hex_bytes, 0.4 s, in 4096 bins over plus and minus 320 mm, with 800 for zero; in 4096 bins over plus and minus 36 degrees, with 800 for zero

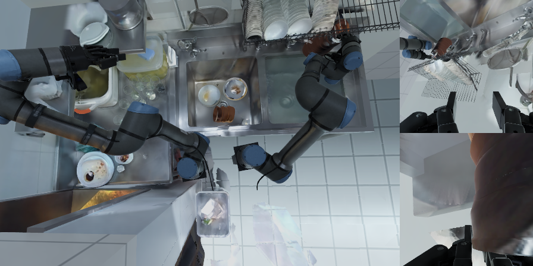R 747 1106 749, 28 48 83, -92 -13 38, 13. L -343 591 376, 66 61 43, -70 30 65, 43. Camera 1660, -10 98 15, 99 10 0

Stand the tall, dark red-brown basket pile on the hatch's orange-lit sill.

7BA80E7D8800800800FEB800800800800800800818
